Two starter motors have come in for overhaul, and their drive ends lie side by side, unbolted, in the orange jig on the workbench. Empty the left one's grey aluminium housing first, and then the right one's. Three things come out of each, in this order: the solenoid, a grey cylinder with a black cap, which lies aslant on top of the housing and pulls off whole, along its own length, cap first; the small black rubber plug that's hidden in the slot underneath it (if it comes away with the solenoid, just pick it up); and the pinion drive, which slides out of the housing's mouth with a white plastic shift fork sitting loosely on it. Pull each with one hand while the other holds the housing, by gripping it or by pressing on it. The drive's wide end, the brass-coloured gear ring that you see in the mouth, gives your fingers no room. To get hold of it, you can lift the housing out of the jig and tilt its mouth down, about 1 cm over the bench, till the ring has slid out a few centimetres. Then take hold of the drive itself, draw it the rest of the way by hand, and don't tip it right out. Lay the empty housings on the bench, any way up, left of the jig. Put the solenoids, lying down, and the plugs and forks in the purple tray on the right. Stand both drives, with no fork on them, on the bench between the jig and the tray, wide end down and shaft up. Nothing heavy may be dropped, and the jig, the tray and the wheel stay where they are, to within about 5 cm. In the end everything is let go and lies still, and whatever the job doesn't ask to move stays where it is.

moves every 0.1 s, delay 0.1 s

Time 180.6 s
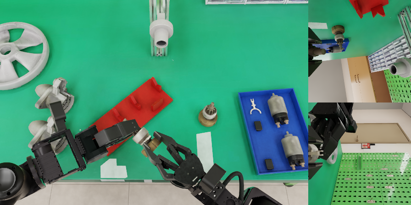C564 R489669305424492565565500576030e599654217 L481675317582524552533406492028e391649216

R499494501501499499472
R500498500500500500483
R499499500500500500493
R499499500500500500493
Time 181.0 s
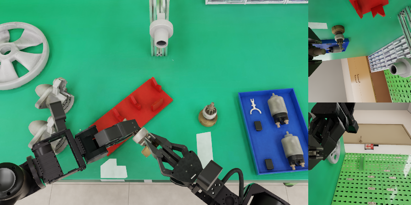C564 R489667305424495564565498576008e601653218 L481675317582524552533406492028e391649216

R499499500500500500493
hold
R502490498
R505481496
R515478498498501499492
R524481502496503498492
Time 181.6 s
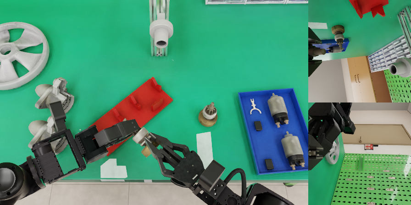C564 R490663304424496564565499576008e604650218 L481675317582524552533406492028e391649216

R545490509491507495492
R561499514486511492492
R571502516484512489492 L509502500505501504490
R572502516483511489492 L519503500509502508490
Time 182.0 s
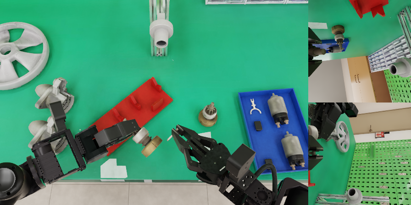C564 R509661308432513572573507568008e616637216 L481675317581525553534406491028e391650217

R572504517483512489492 L539505498516505515490
R571505518484513489492 L551507498522506520490
R567512518483513488492 L562505498526507522490
R565518519482513488492 L566506498528507524490
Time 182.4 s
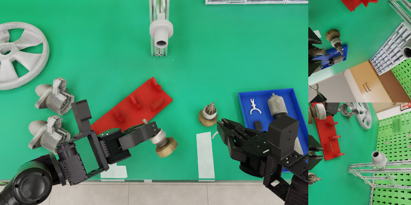C564 R537666314449543575585513551008e627617215 L496679318577531556555424466028e398654221

R561527519481514488492 L567507500527508523490
R559533520481515488492 L566508501526508522490
R552539519480515489492e486530522 L561514508524506521490
R550543519479515489492e480537530 L561518511522506520490
